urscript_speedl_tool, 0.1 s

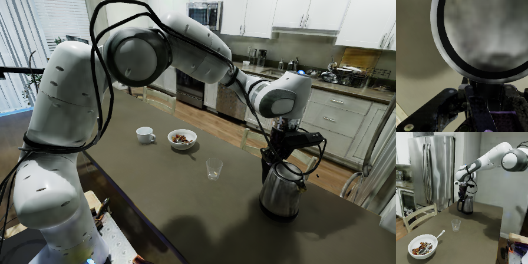R 301 471 583, 0 100 -1, -95 0 -31, 24. Camera 641, 2 49 87, 100 -3 0

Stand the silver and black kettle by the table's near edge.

speedl(in_tool([0.087, 0.124, 0.000, -0.03, 0.00, -0.02]), a=5)
rq_move(255)
